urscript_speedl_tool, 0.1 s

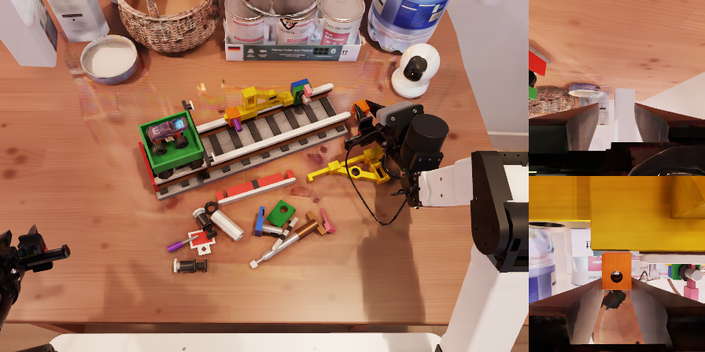R 223 721 518, -39 26 88, -91 1 -40, 24. L -349 633 210, -18 58 79, -97 0 -23, 35. Camera 784, 3 90 44, 100 -3 0

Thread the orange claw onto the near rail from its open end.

speedl(in_tool([0.011, 0.006, 0.007, 0.00, 0.00, 0.00]), a=5) # right
rq_move(222) # right
speedl(in_tool([0.000, 0.000, 0.000, 0.00, 0.00, 0.00]), a=5) # left
rq_move(154) # left
